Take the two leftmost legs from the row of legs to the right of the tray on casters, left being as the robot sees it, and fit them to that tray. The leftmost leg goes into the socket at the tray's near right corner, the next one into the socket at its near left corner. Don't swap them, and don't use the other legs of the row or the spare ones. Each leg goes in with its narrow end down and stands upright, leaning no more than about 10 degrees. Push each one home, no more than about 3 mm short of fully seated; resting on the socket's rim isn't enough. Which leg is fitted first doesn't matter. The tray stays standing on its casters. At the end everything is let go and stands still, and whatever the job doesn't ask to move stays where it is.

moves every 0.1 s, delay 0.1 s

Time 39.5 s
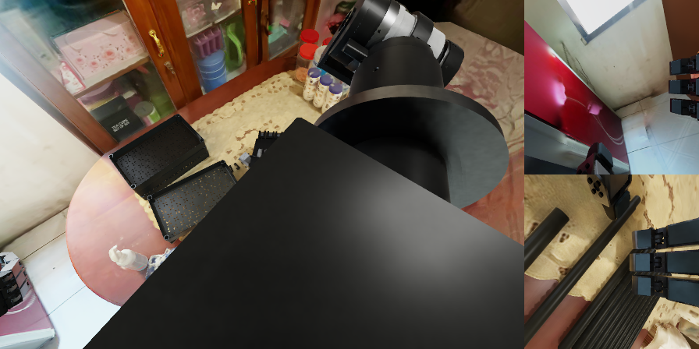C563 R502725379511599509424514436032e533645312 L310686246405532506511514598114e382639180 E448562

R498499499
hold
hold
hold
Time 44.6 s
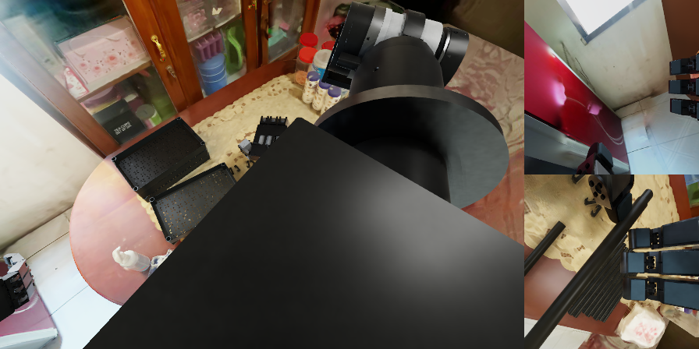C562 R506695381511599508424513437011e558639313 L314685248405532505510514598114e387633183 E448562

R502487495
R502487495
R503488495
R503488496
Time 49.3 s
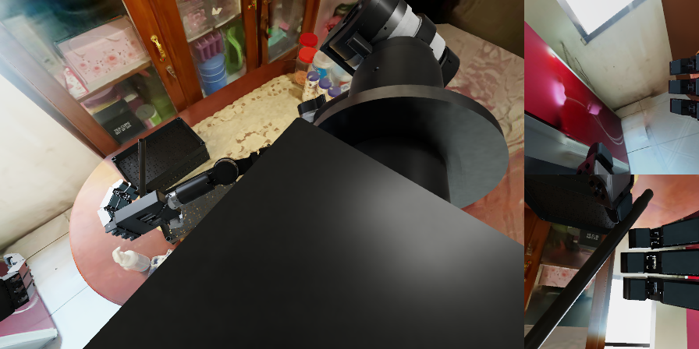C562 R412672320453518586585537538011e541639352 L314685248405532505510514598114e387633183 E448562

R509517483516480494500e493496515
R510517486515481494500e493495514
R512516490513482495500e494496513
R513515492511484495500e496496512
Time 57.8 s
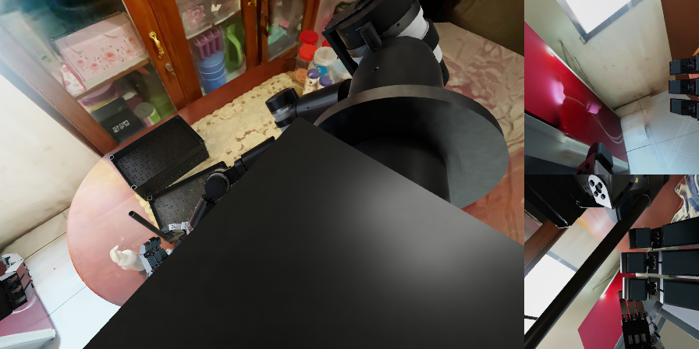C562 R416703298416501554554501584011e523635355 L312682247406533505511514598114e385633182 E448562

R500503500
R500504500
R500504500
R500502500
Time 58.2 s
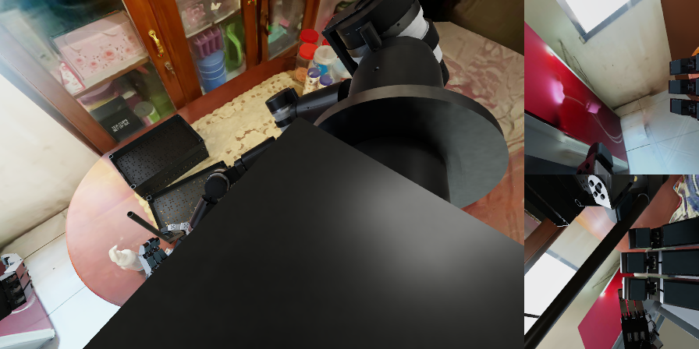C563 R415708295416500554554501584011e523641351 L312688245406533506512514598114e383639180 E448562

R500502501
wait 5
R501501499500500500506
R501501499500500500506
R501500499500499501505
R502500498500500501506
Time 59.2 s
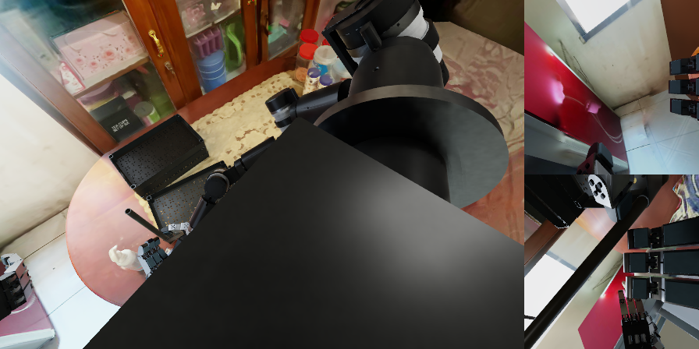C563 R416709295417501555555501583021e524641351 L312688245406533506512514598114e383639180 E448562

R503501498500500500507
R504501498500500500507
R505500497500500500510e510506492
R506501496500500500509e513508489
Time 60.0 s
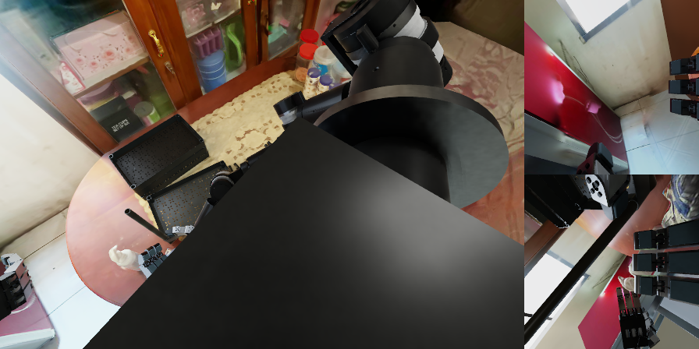C563 R421707292417501555555501583037e530644349 L312688245406533506512514598114e383639180 E448562

R510492497e517506493
R513494499
R513493499
R513493500500500499500
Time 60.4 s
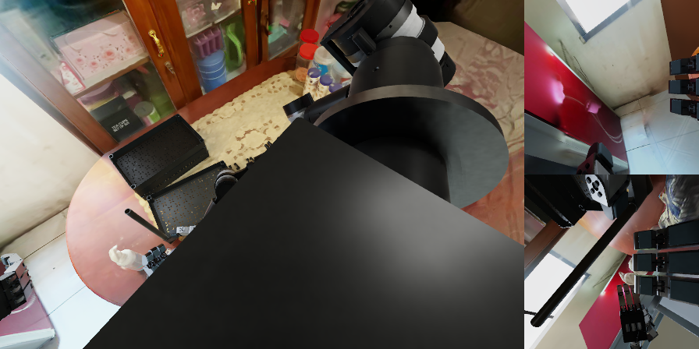C563 R425703291417501555555501583037e535645349 L312688245406533506512514598114e383639180 E448562

R512493500
R507496501
R508497502499500499500
R512496503e513502501
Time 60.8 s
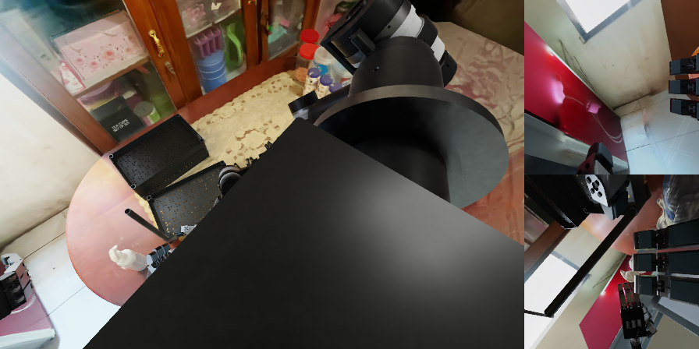C563 R429701291417503555555501583037e538645350 L312688245406533506512514598114e383639180 E448562

R513496503498500498500e514502501
R514496503498500497500
R513495504498500498500
R513495504498501498500
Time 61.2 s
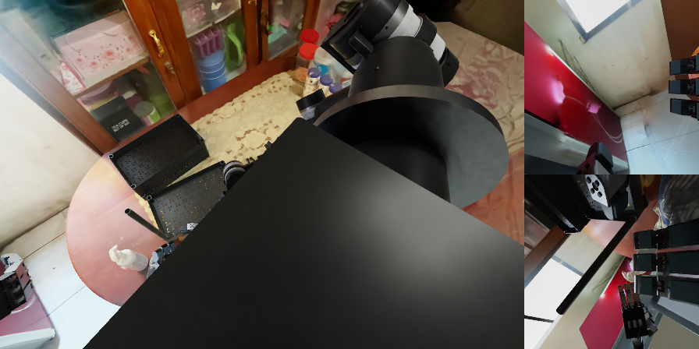C563 R435699293417506555555502583037e543645352 L312688245406533506512514598114e383639180 E448562

R513496504
R512495503499500498500
R513498504498500497500
R513499505498500497500
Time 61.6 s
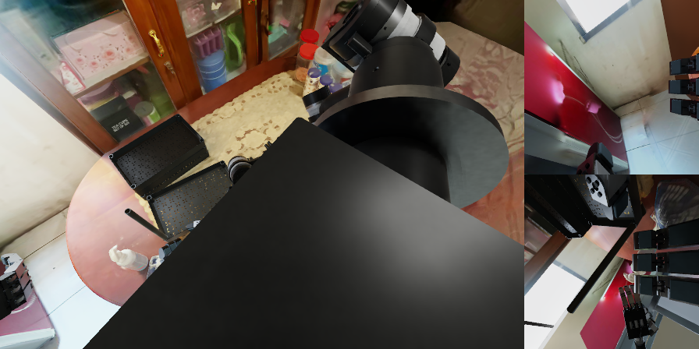C563 R440697294418511556556502583037e547644355 L312688245406533506512514598114e383639180 E448562

R513499505498501497500
R513499505497501497500
R514499505497500497500
R514499506498500497500
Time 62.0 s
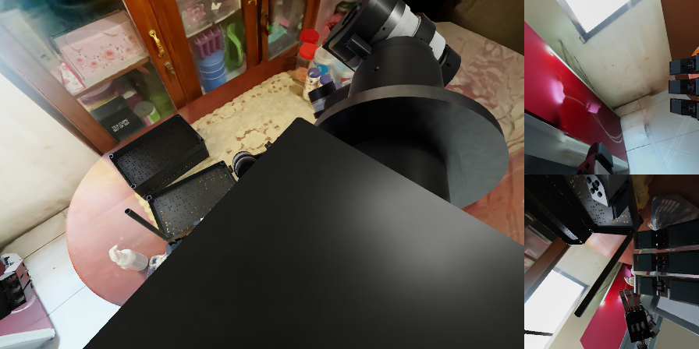C563 R446696296419517556557503582037e550643358 L312688245406533506512514598114e383639180 E448562

R512499505498501497500
R511500505498501497500
R512501505497501496500
R513501506496501496500
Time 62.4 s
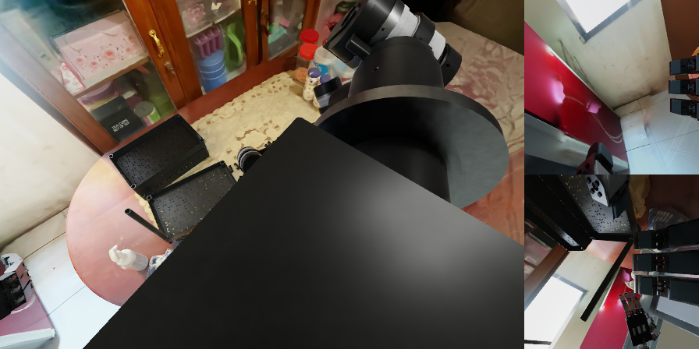C563 R451696298421523556558503581037e554641360 L312688245406533506512514598114e383639180 E448562

R513500506496500496500
R514500506497500496500
R512500505497501496500
R512501505497501496500
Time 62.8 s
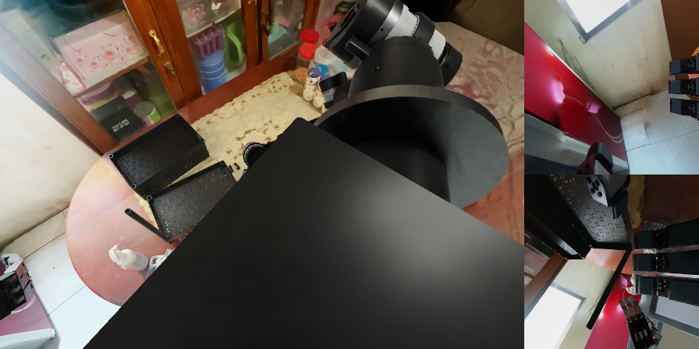C563 R456696300423531555559504581037e557640363 L312688245406533506512514598114e383639180 E448562

R512501506496501495500
R513501506496501495500
R513500506496501495500
R513501506496501495500
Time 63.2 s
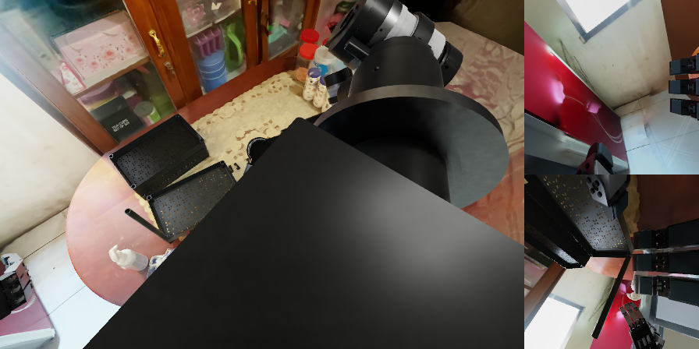C563 R462696303426540554560504580037e560638366 L312688245406533506512514598114e383639180 E448562

R509501505497501496500
R510501504497501496500
R512500505496501495500
R514500506495501494500
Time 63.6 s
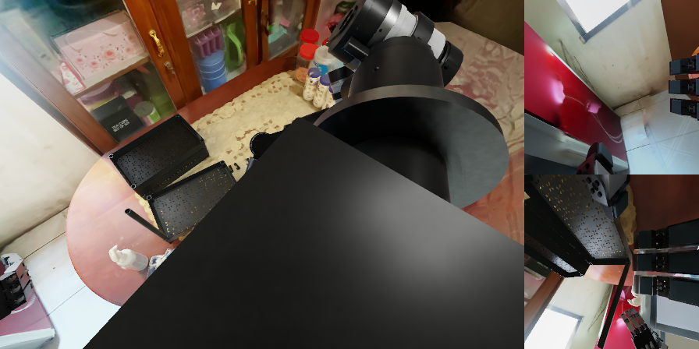C563 R466696305430548553562504578037e562636368 L312688245406533506512514598114e383639180 E448562

R513501506495501494500
R513501507495501494500
R508501504497501496500
R508501504497501496500
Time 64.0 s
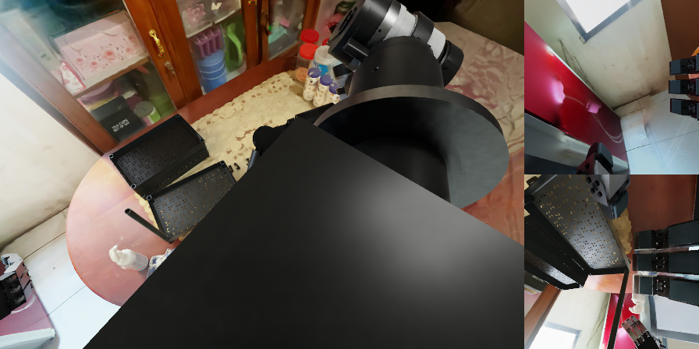C563 R471696307435557550563505577037e565634370 L312688245406533506512514598114e383639180 E448562

R511501505496501495500
R513501506496501494500
R513501506495501494500
R513501506495501494500
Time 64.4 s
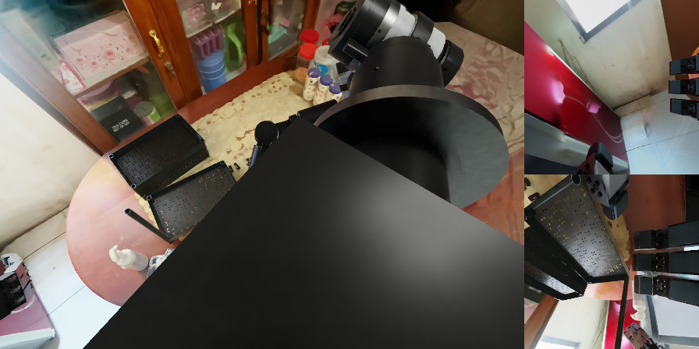C563 R476697309441565547565504576037e567633372 L312688245406533506512514598114e383639180 E448562

R513501506495501494500
R513501506496501495500
R513501506496501495500
R513501506495501494500
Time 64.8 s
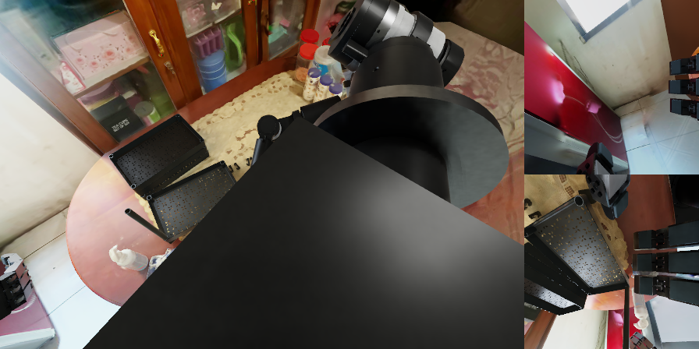C563 R482697311447573543566504575037e569631373 L312688245406533506512514598114e383639180 E448562

R513501506495501494500
R509500504497501496500
R510501504498500496500
R512501505497500496500
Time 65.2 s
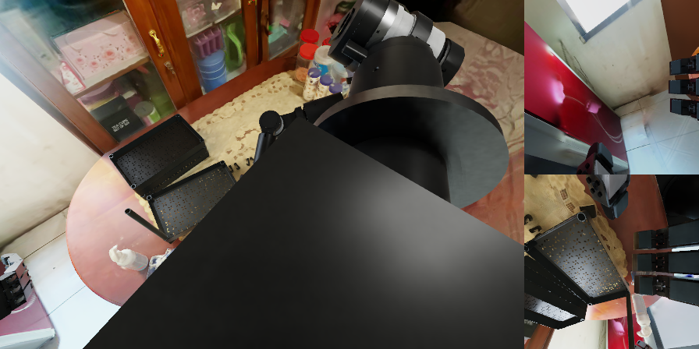C563 R486697313452579540567503574037e571630375 L312688245406533506512514598114e383639180 E448562

R513501506496501495500
R513501506496501495500
R513501505496501495500
R512501504496501496500
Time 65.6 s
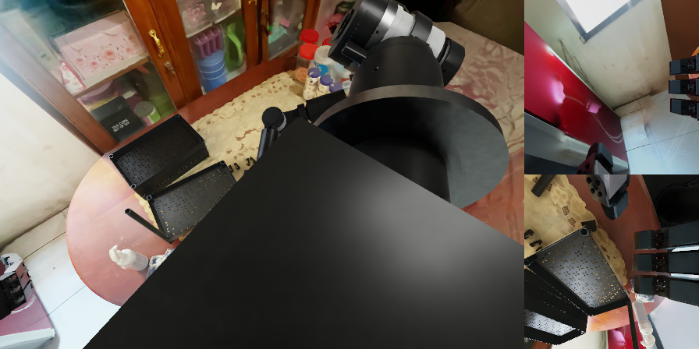C563 R492697315459584535568503573037e573628376 L312688245406533506512514598114e383639180 E448562

R511501504497501496500
R513502505497501495500
R513502505496500496500
R514502505496500496500
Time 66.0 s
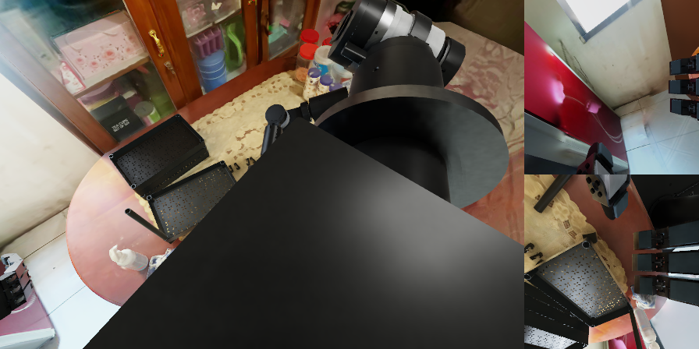C563 R497697317465588531569502572037e574627377 L312688245406533506512514598114e383639180 E448562

R514503505497501495500
R513503505497501495500
R511502503497501496500
R511502503497501496500
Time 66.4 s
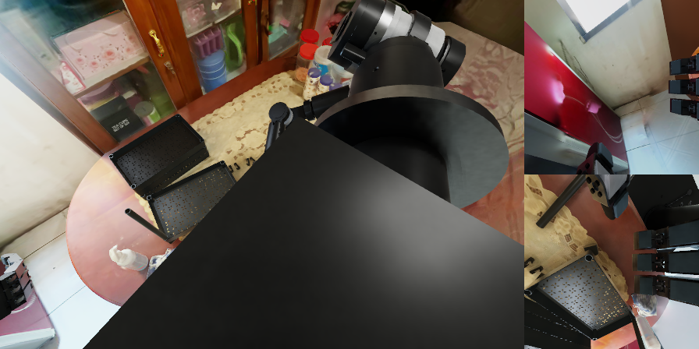C563 R502698319471592527570502571037e576626377 L312688245406533506512514598114e383639180 E448562

R512503503497500496500
R513504504497500496500
R514504504496501496500
R514504504496501495500
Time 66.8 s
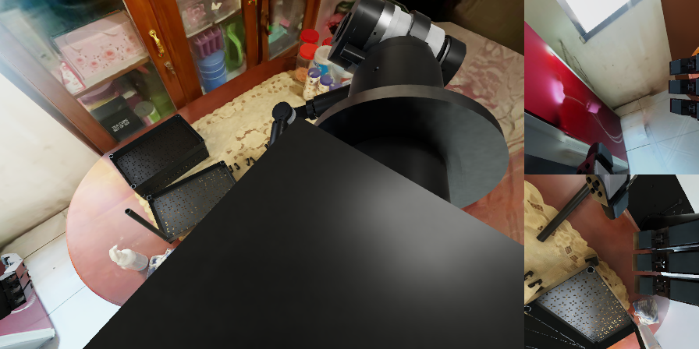C563 R507699320477595522571501570037e577625377 L312688245406533506512514598114e383639180 E448562

R514504503496501495500
R512503503497501496500
R512503503497500496500
R513505503497500496500
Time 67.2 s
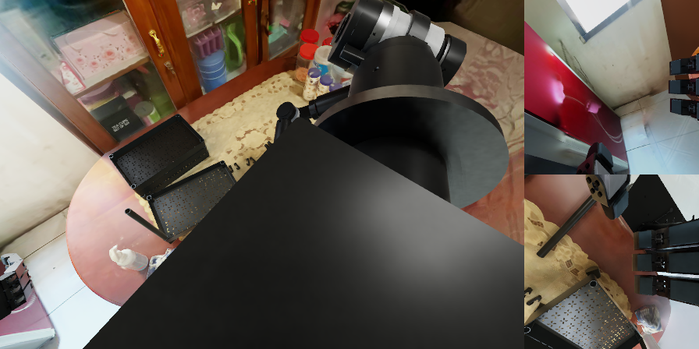C563 R513701322484597518572500570037e578624377 L312688245406533506512514598114e383639180 E448562

R513505503497501496500
R512505503497501496500
R513505503496501496500
R513505503496501496500
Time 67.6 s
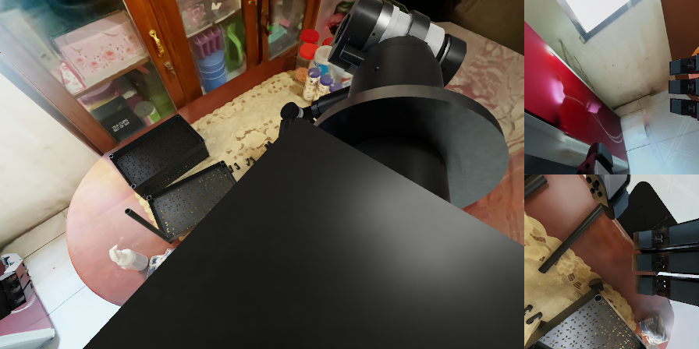C563 R518703324490599513573498569037e579625377 L312688245406533506512514598114e383639180 E448562

R513505503497501496500
R513506503497500496500
R512507503497500496500
R511508502497501496500
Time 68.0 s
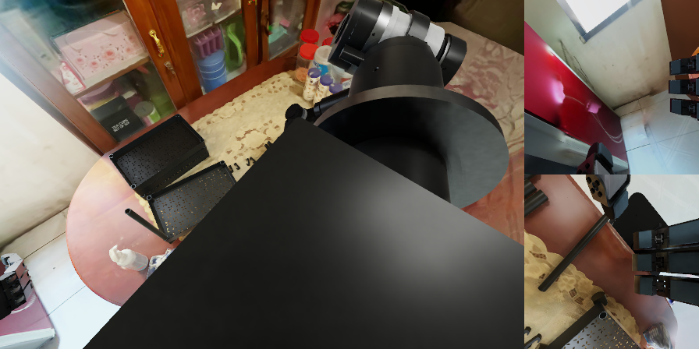C563 R524705325496600508573497568037e578625376 L312688245406533506512514598114e383639180 E448562

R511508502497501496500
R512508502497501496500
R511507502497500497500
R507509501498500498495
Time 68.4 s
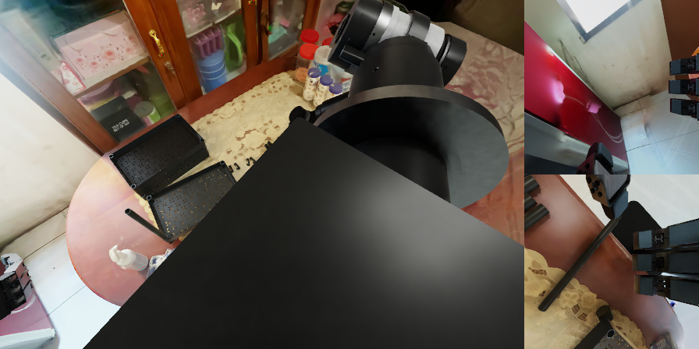C563 R529708326502600504574496567037e577627375 L312688245406533506512514598114e383639180 E448562

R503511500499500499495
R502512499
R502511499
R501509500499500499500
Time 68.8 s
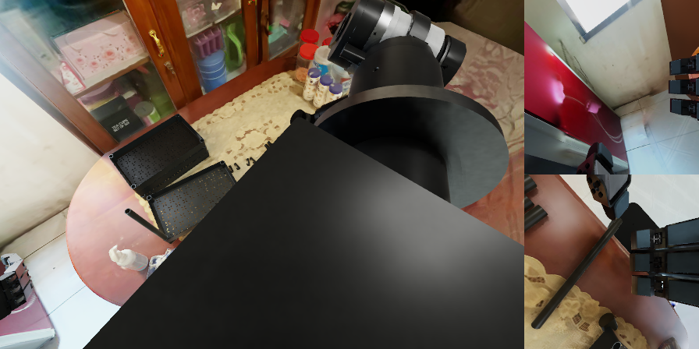C563 R530712326503600503574496567031e574630373 L312688245406533506512514598114e383639180 E448562

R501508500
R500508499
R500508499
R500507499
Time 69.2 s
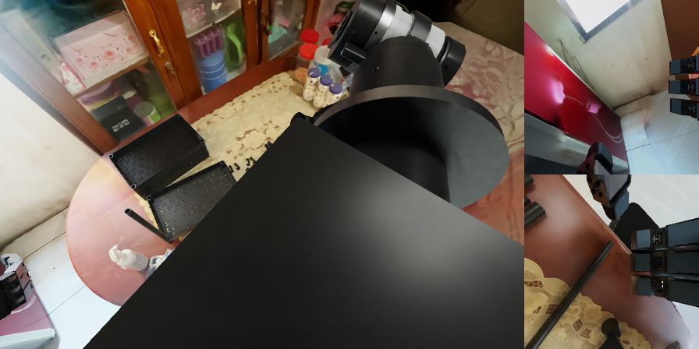C563 R530715326503600502574496567031e572632371 L312688245406533506512514598114e383639180 E448562

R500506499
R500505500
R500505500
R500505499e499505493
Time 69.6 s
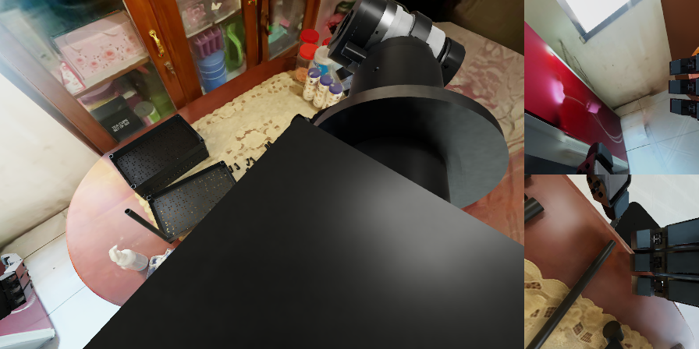C563 R530717326504600502574496567031e570634370 L312688245406533506512514598114e383639180 E448562

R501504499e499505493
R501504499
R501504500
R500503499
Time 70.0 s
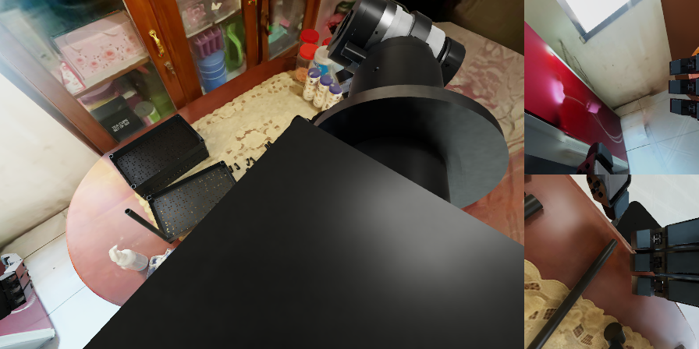C563 R530719326504600502574496567031e569635368 L312688245406533506512514598114e383639180 E448562

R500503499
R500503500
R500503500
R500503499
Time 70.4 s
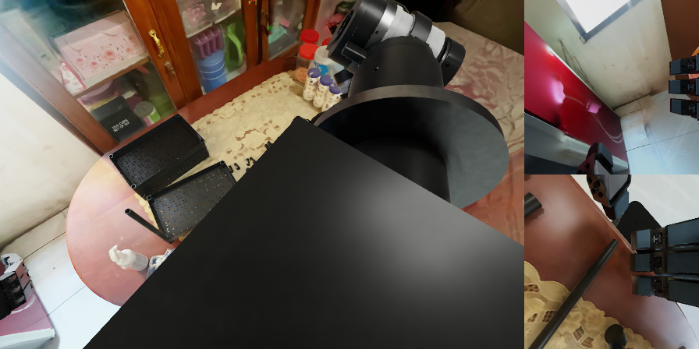C563 R530720326504600502574496567031e568635367 L312688245406533506512514598114e383639180 E448562

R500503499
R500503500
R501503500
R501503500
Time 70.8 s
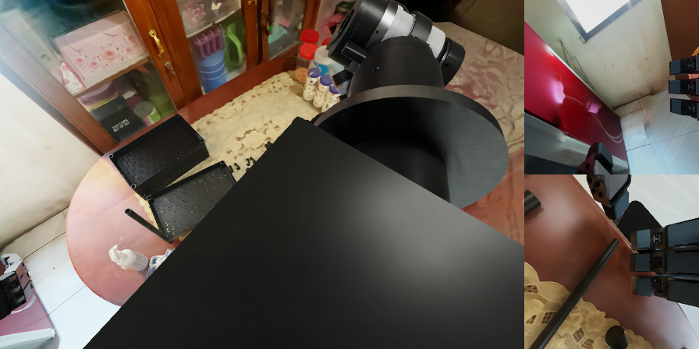C563 R530721326504600502574496567031e567636367 L312688245406533506512514598114e383639180 E448562

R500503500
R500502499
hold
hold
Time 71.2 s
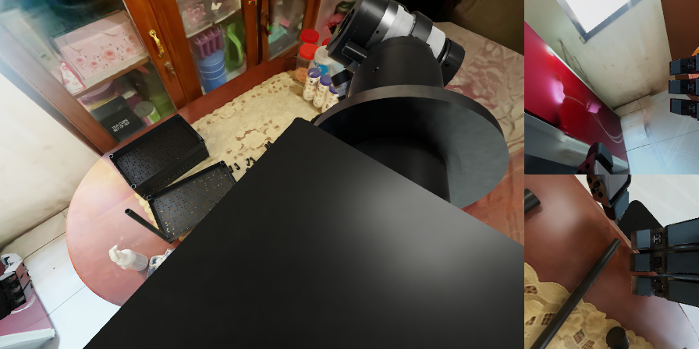C563 R530721326503600502574496567031e566637366 L312688245406533506512514598114e383639180 E448562

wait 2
R495502503
R490503507
R488502507
R489502506
R490502506500499500500
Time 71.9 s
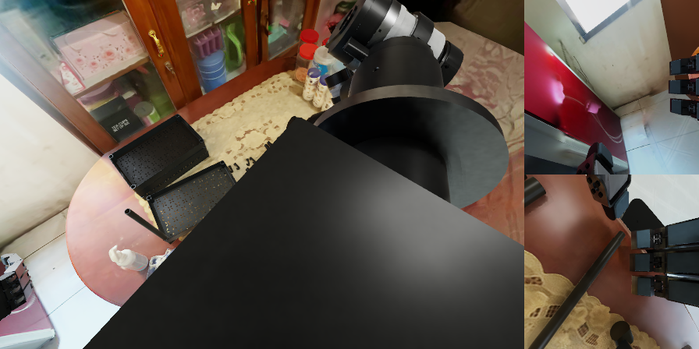C563 R526722329504600502574496567031e561638366 L312688245406533506512514598114e383639180 E448562

R491502506
R491502505
R493502504
R493502503
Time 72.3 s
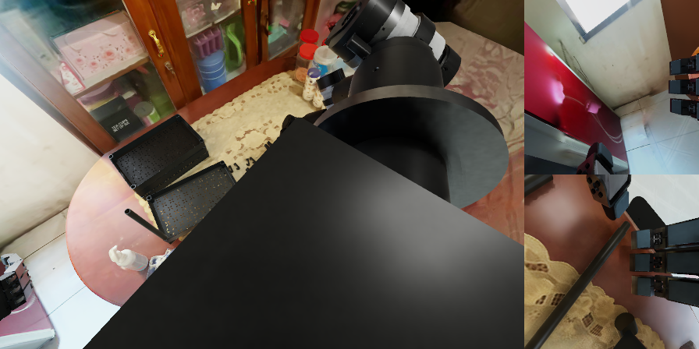C563 R523723331504600502574496568031e555639365 L312688245406533506512514598114e383639180 E448562

R494501503
R495501502
R496501503
R496501502500499500500
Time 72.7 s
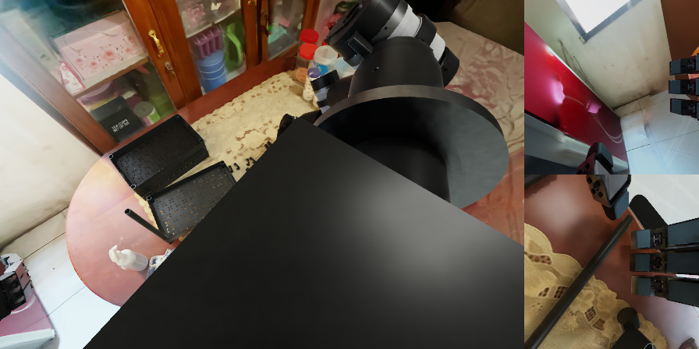C563 R521723332504600502574496568031e551640365 L312688245406533506512514598114e383639180 E448562

R496501502
R496501502
R497501502
R497501501
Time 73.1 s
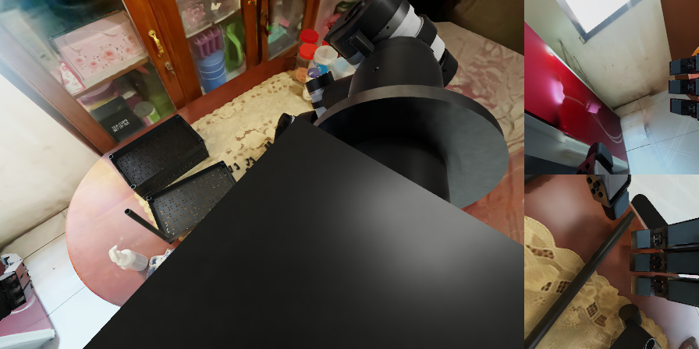C563 R519723333504600502573496568031e548640364 L312688245406533506512514598114e383639180 E448562

R497501501
R498501502
R498501501
R498501501
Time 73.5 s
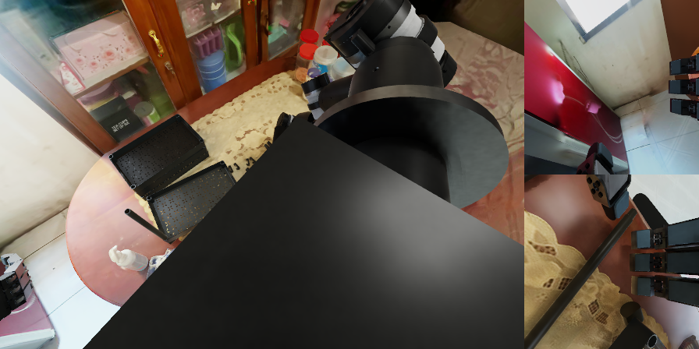C563 R518724334504600502573496568031e545641363 L312688245406533506512514598114e383639180 E448562

R498501501
R498501501
R498501501
R498501501
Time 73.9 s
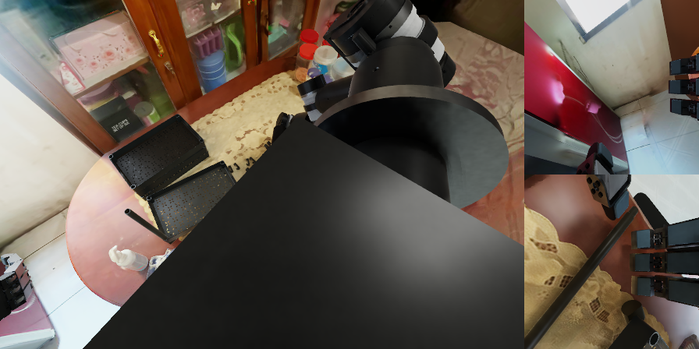C563 R518724334504600502573496568031e542641362 L312688245406533506512514598114e383639180 E448562

R498501501
R497501500
R497501501500499500500
R498501501
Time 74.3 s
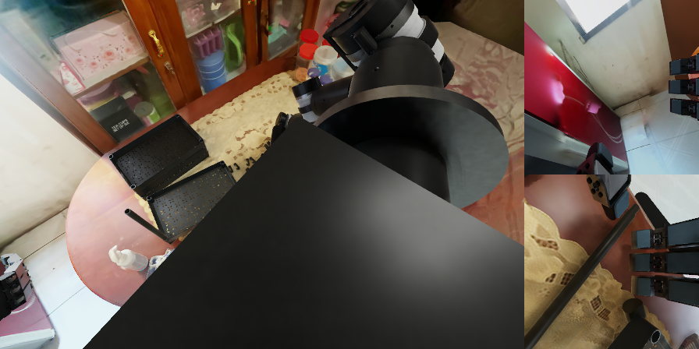C563 R517724335504600502573496569031e538641360 L312688245406533506512514598114e383639180 E448562

hold
hold
Re502499504
Re503499504
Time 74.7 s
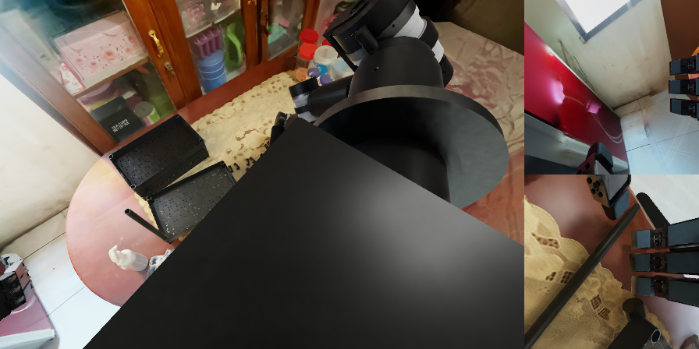C563 R516724334503600501572497569031e536641360 L312688245406533506512514598114e383639180 E448562

hold
hold
hold
hold
